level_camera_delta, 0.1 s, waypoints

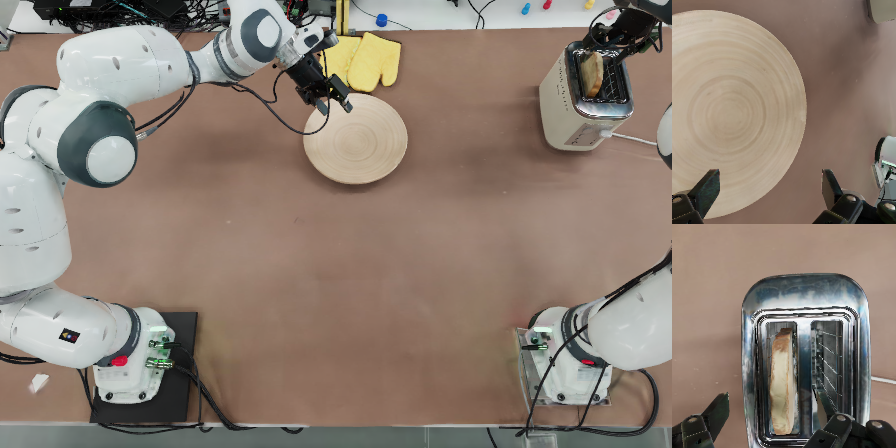R 650 801 727, -2 100 3, 100 2 -7, 77. L -7 861 623, 56 76 -32, 67 -65 -37, 85. Camera 1041, -2 94 35, 100 2 0

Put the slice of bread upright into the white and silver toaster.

R504431499499501499509 L500500500500500500499
